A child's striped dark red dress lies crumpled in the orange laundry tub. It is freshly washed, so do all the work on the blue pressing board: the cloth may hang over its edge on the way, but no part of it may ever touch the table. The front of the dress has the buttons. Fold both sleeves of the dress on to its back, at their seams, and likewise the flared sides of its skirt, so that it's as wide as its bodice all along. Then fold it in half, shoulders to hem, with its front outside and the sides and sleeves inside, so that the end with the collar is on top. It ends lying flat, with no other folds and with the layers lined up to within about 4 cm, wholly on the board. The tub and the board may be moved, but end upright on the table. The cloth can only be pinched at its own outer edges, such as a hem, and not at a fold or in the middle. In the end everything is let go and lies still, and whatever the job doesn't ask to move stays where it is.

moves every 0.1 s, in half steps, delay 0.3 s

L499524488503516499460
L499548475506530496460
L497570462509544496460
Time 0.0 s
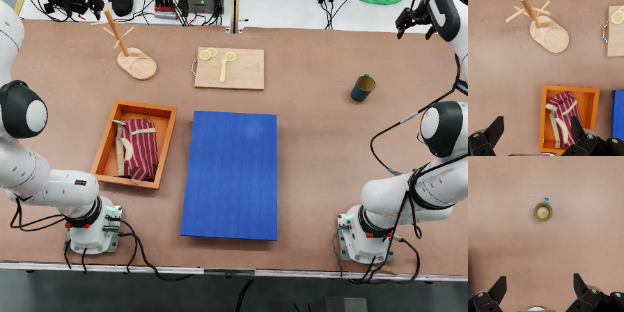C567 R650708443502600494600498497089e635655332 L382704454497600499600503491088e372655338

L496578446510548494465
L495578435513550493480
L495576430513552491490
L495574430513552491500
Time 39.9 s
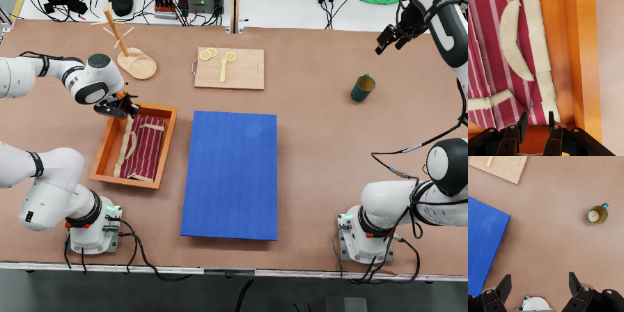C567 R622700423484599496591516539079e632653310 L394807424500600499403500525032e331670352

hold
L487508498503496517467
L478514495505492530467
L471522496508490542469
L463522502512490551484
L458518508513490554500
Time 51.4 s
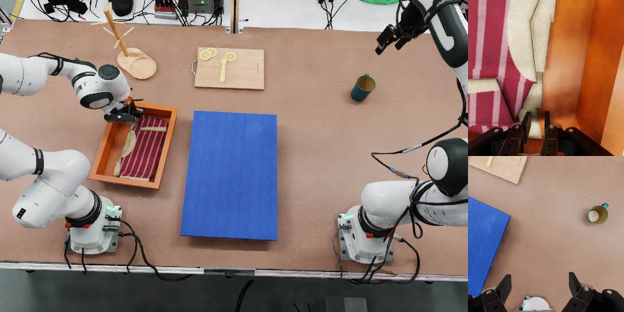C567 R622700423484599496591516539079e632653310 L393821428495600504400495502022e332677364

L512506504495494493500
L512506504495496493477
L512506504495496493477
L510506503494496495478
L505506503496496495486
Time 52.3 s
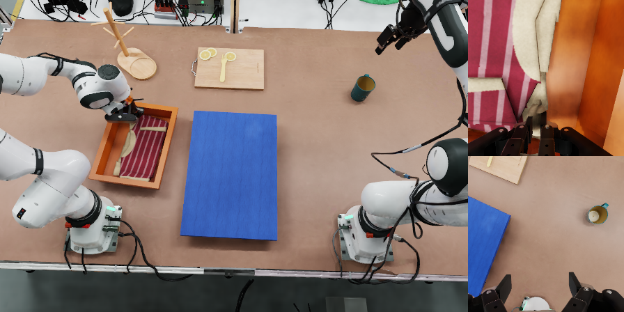C567 R622700423484599496591516539079e632653310 L393821428496600504400496501013e331678364

L506506501495498497490
L506506501495498497490
L506506501495498497490
L506506501495500497490
L506506501495500497490
L506506501495500497490
L506506501495500497490
L506506501495500497490
L506506501495500497490
L506506501495500497490
L506506501495500497490
L506506501495500497490
L506506501495500497490
L506506501495500497490
L506506501495500497490
L507498499495500497490
L508492497495500497490
L512484495495500497490
L513476491495500497490
L517464488495500497490
L522456484
L526450480
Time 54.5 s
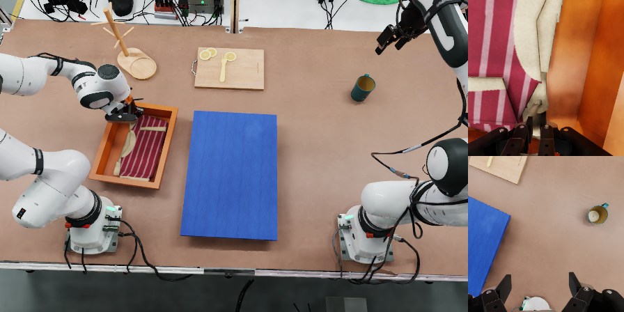C567 R622700423484599496591516539079e632653310 L393821428496600503400496499012e331677364

L523448473
L520446470
L513446466496504503490
L500460469495504504490
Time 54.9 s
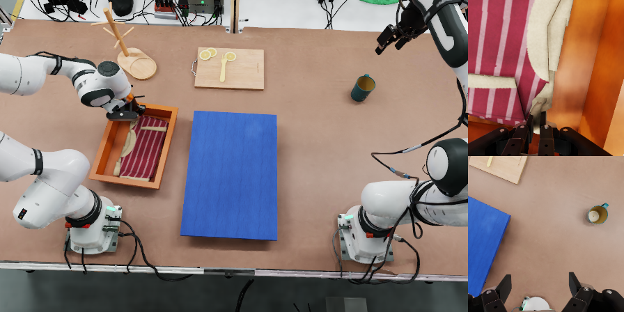C567 R622700423484599496591516539079e632653310 L398816428499600503400499498012e331676362

L490476470496504507490
L483490471494504508490
L485494472494502508490
L487494473495502506490
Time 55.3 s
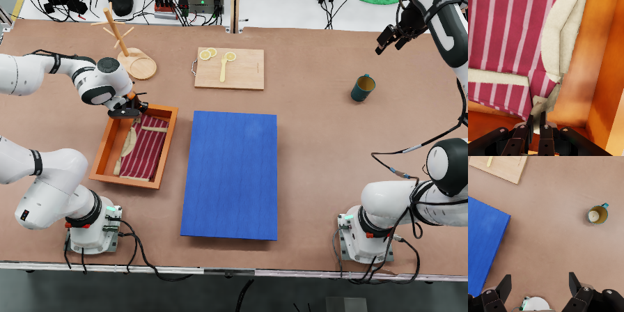C567 R622700423484599496591516539079e632653310 L401810427501600504400501499011e330674359

L488494476495502506490
L488494480495502506490
L489494486497500505490
L493496492
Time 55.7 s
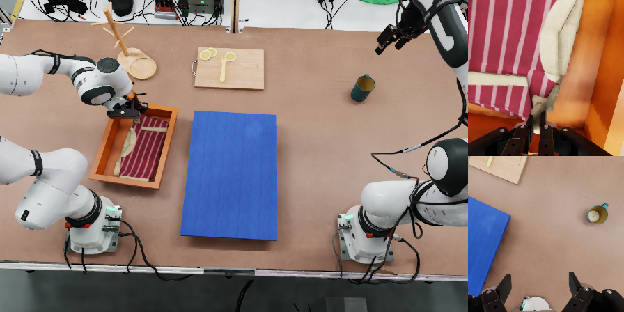C567 R622700423484599496591516539079e632653310 L400810425500600502400500500011e332673357

L496498498
hold
L504500502
L505500503
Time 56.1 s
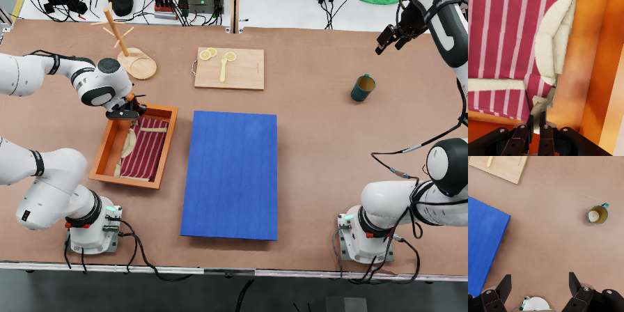C567 R622700423484599496591516539079e632653310 L399809423497600502400497500011e334670356

L505502503
L508502502
L508500502
L508500502
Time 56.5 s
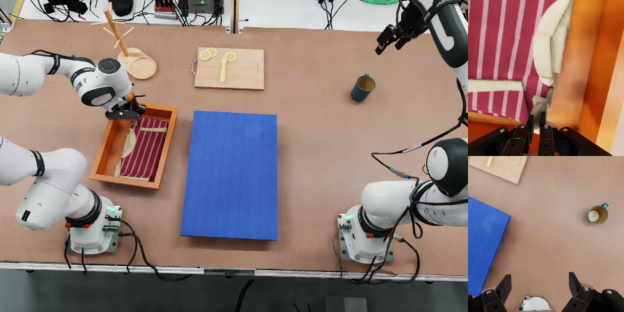C567 R622700423484599496591516539079e632653310 L398809423496600502400496500011e335670356

L508502502
L506502501
L506502501
L504502500
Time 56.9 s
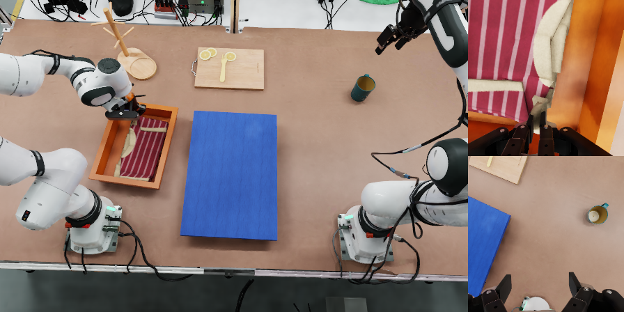C567 R622700423484599496591516539079e632653310 L399809424497600502400497500011e335670356

L504502500
hold
hold
L496500503
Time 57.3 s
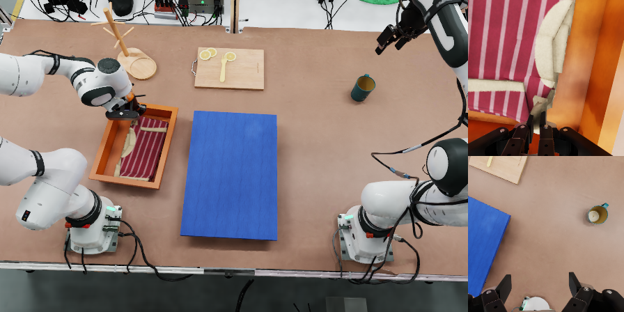C567 R622700423484599496591516539079e632653310 L399809423498600502400498500011e334670356

L496500503
L495500504
L496500503
hold
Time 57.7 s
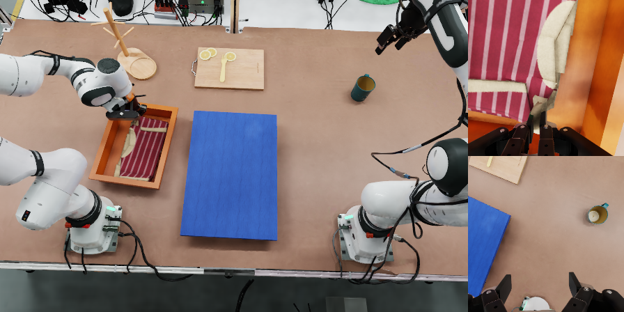C567 R622700423484599496591516539079e632653310 L400809423499600501400499500011e334671356

hold
hold
hold
hold
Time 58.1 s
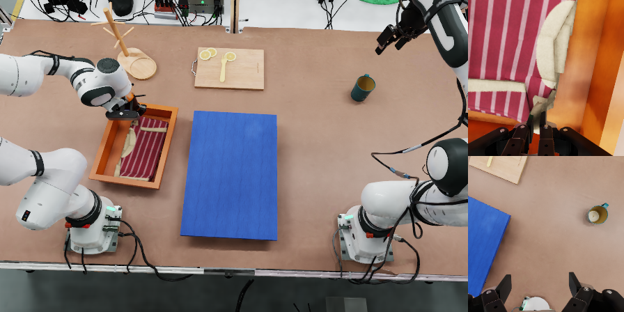C567 R622700423484599496591516539079e632653310 L399809423499600501400499499011e333671356

hold
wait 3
L494484499
L491466495499498502490
R483498489501494503500 L488450494
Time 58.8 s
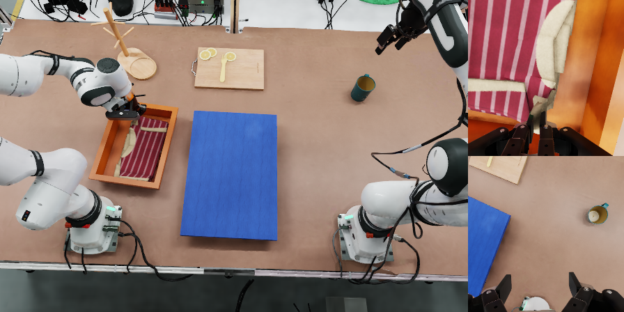C567 R622700423484599496591516539079e632653310 L399809424499600502400499500011e333671355

R469494477502490505500 L485440486
R454492467504486506500 L486438479496494503490
R444488460504482509500 L488440471496494503490
R439488458506482510500 L491438464496492503490
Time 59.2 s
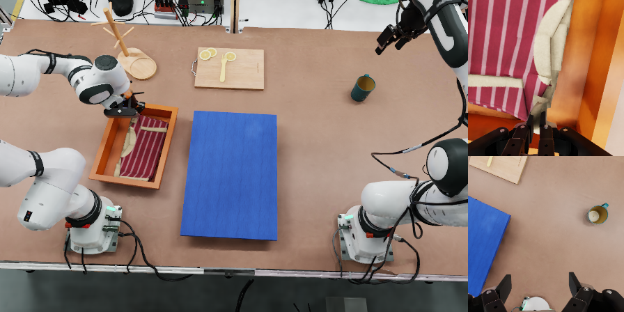C567 R621700422483599496590517540079e632653308 L397802425498600503400498499011e332669351

R439488456505480512500 L496436460495492502490
R440490458505480512500 L500432455494488499490
R442490459505482512500 L503428454494486499490
R443490462505482512500 L507422452494484499490
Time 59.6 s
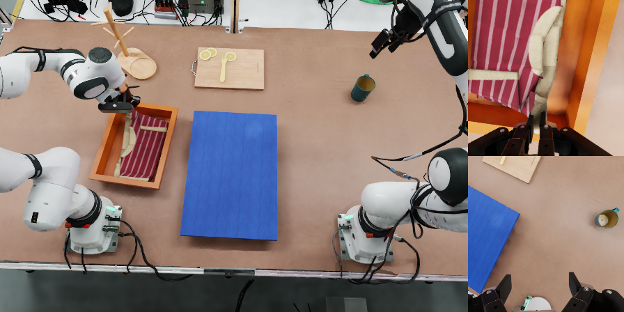C567 R614698417480598497586519547079e632653304 L395793425495600504400496496011e330668343

R443490462506482510500 L511418447494482499490
R442490464506480510500 L512414446496480500490
R440490463506480510500 L514410446495478502490
R440490463506482510500 L513408448495476502490
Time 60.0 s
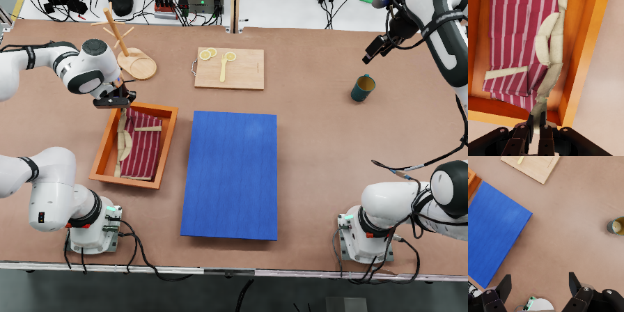C567 R606696411476597498581521555079e632654298 L394781422494600503401494491011e326668335

R442490464506482510500 L511406452496474503490
R457492474504486509500 L511434461496480503490
R459492475506486510500 L511434461495480504490
R457492474506486510500 L512432459495478504490
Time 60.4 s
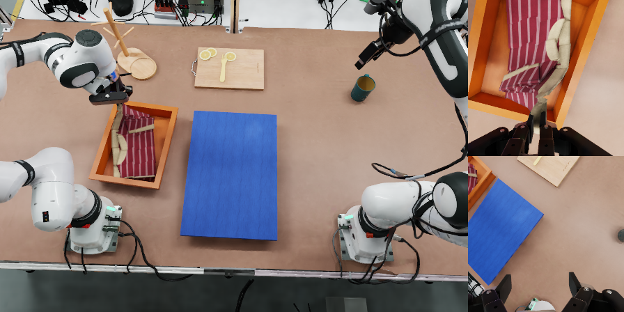C567 R599695405473596498575523562079e633655294 L395767417493600502402494481011e321669329

R462492478504488509500 L513442462495480504490
R459492475505488507500 L515432463495478506490e518486478
R455490473505486507500 L515426461495474506490e523482478
R458492476505488507500 L514434464496476507490
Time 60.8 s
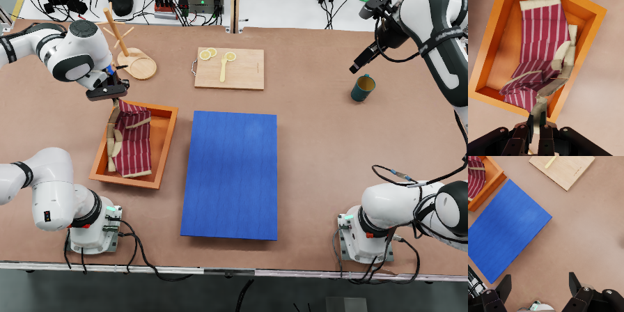C567 R594694402470595498571523567079e633656290 L395756414492600502404493473011e320670325

R456490476504486509500 L514428464497474510490
R455490473506486510500 L516426463495472509490
R459490475506486510500 L517430466495472509490
R459490475506488510500 L519426467497472510490
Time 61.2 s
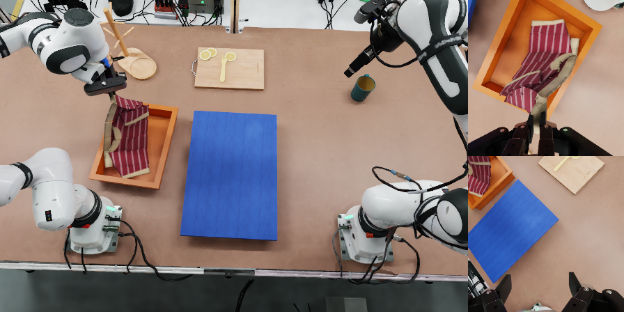C567 R588693398468595499566523571079e634657287 L396743411490599501408491462011e321669322

R456490471507486508500 L521422468496470512490
R459490475505488507500 L521430468496472512490
R457490474505486507500 L522426471496470512490
R455488473506486510500 L525426472495470513490
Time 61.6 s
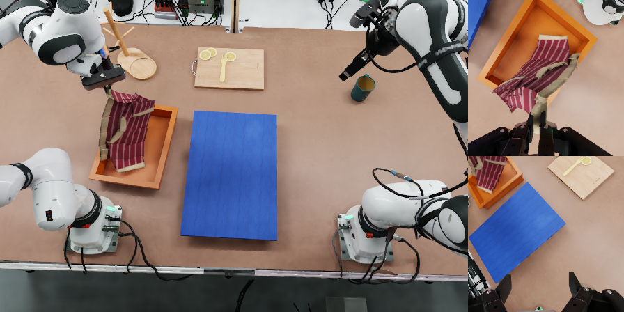C567 R583692394465594500561523575079e635658285 L396730408489599500414490451011e323668320

R459490475504488509500 L526432475495470515490
R457490474506488510500 L528428476496470516490
R456488471507486508500 L532426476496470516490
R457488474507486508500 L531432478496472516490
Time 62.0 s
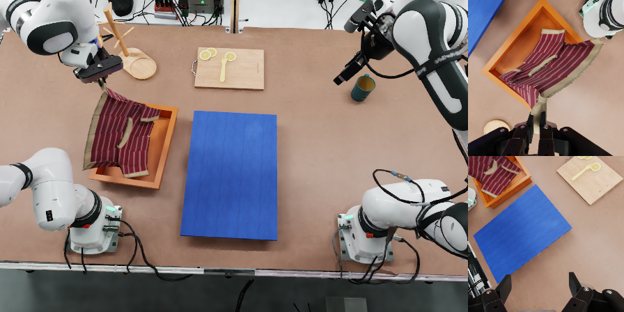C567 R578691391462593500557523579079e636659282 L396717405487599499421489440011e325666319

R456488471507486508500 L534428477496470516490e588454500
R456488471506486510500 L536424478496468516490e592454500
R460490473504488509500 L535430480496470516490
R458490472504488509500 L537428481498470517490
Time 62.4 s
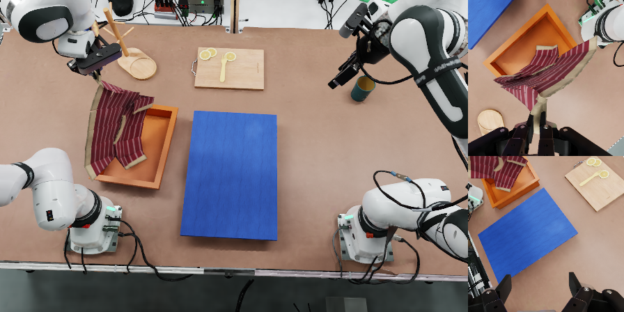C567 R572690387460592500551522583079e637660280 L397705403484599499429487430011e331663319

R456488471507486508500 L541426481496470516490
R457488474507486508500 L541434481497472514490
R456488471507486508500 L543430482497470514490
R456488471506486510500 L546426481497470514490
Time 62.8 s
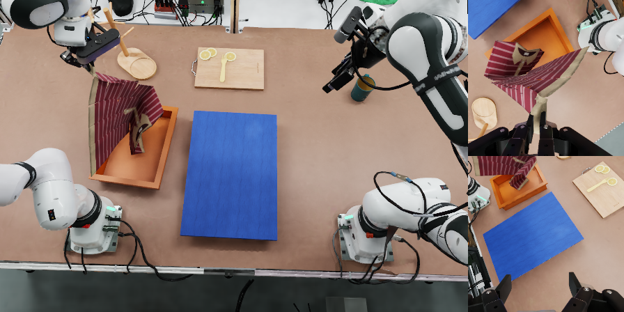C567 R567689383458591501546521586079e638661278 L397692400480598498440486421011e338660318

R460488473506488510500 L545432482497472514490
R459488470506488510500 L550430481499470515490
R456486468507486508500 L557428477499468515490
R459488470507488508500 L557444480497472514490
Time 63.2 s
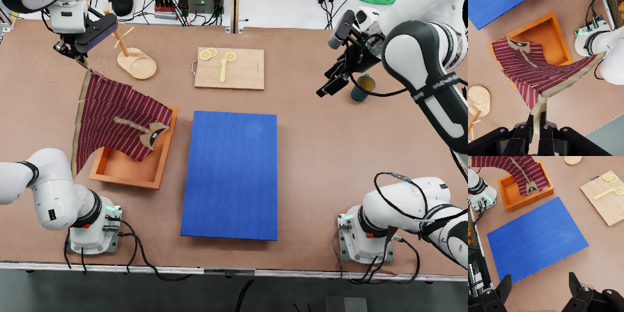C567 R563688380455590501542520589079e639662276 L398680397477597497449486415011e344657319

R456486468507486508500 L567444474499470515490
R452486467508486511500 L574446468501466516490
R460488473506488510500 L570464473500472513490
R459488470507486508500 L580468467500470513490
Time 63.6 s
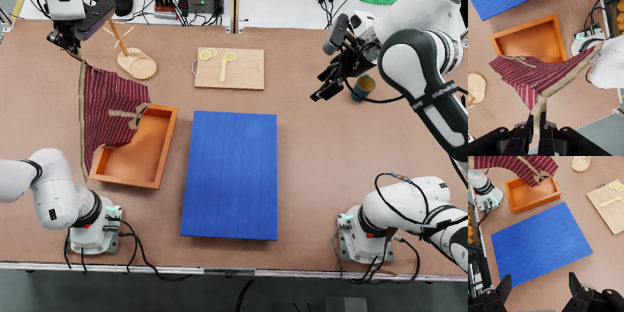C567 R557687376453588502536517592079e640663274 L400667393473596496464486408011e353655322

R456486467507486508500 L586472459501468516490
R463486472505488507500 L579484464500472513490
R461486471507488508500 L589490458500472513490
R459486470506486510500 L594496451502470514490
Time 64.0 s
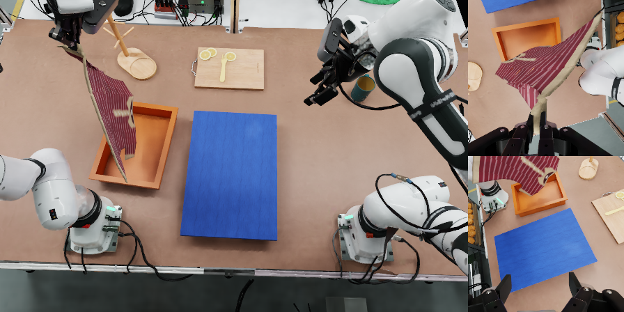C567 R551686372451587502531515594079e641664273 L405659387470595495477488403011e361653324

R463486472506488510500 L589502453500472513490
R459488470506488510500 L596506448502472514490
R458486467507488508500 L601508443502472514490
R460486468507488508500 L597512446502474514490
